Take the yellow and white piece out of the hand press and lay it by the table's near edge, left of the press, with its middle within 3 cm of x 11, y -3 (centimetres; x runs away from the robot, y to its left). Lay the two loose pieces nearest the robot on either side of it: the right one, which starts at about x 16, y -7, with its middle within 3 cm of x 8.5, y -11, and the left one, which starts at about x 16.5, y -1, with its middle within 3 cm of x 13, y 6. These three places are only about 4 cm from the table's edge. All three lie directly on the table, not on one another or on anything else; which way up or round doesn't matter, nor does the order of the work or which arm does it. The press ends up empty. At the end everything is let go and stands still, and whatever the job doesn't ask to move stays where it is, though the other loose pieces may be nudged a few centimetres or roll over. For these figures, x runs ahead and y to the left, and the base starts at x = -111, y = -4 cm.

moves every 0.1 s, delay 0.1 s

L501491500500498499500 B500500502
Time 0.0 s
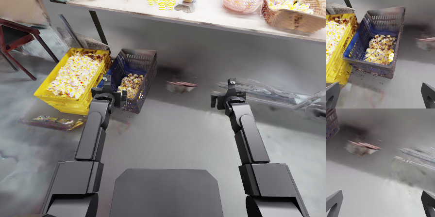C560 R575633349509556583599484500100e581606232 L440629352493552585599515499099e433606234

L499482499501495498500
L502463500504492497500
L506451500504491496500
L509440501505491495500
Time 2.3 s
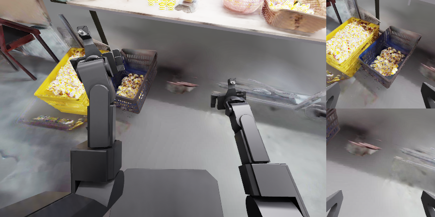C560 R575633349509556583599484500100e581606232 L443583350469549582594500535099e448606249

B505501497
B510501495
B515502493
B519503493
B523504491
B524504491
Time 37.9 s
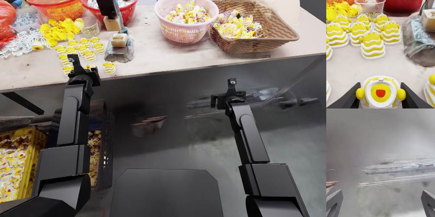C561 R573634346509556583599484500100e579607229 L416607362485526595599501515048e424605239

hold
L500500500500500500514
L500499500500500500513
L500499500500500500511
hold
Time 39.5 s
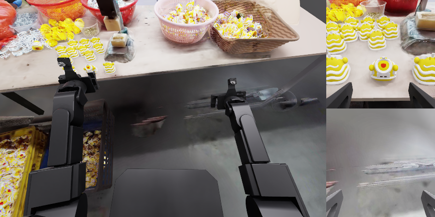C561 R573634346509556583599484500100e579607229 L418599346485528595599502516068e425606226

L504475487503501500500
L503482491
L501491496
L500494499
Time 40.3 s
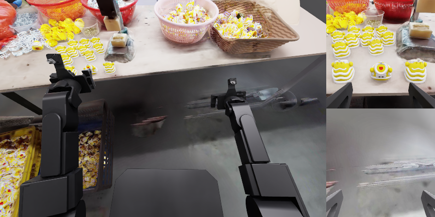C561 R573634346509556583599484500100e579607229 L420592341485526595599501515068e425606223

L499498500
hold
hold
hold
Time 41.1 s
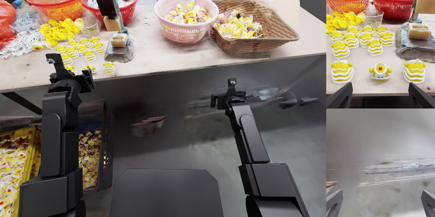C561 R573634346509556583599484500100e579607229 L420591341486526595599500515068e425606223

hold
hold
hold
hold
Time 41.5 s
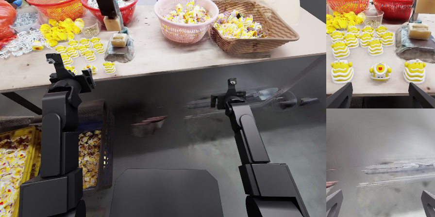C561 R573634346509556583599484500100e579607229 L420591341486526595599500515068e425606223

hold
hold
hold
hold
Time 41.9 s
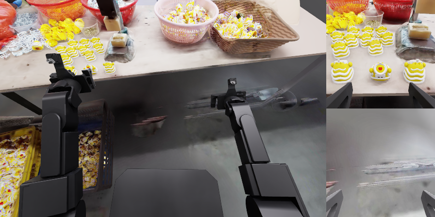C561 R573634346509556583599484500100e579607229 L420591341486526595599500515068e425606223

done
